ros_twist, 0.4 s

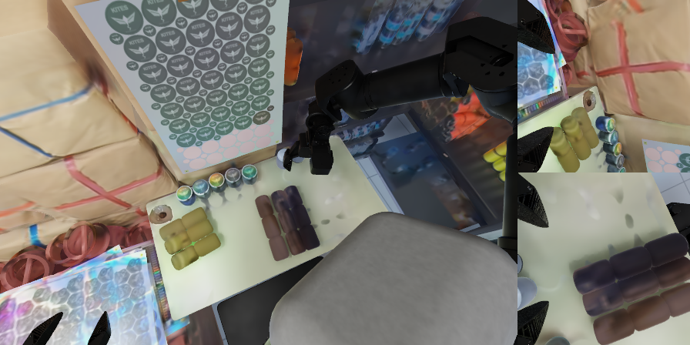R 421 -207 116, -12 8 -99, 43 90 2, 92. L 276 443 229, 77 -31 -56, -38 -92 -2, 92. Camera 161 70 866, 39 -17 -91, -40 -92 0

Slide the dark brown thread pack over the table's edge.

right_twist: {linear: {x: 0.039, y: 0.189, z: -0.084}, angular: {x: -0.08, y: -0.15, z: 0.70}}
right_gripper: {position: 0.092}
left_twist: {linear: {x: 0.000, y: 0.000, z: 0.000}, angular: {x: 0.00, y: 0.00, z: 0.00}}
left_gripper: {position: 0.092}
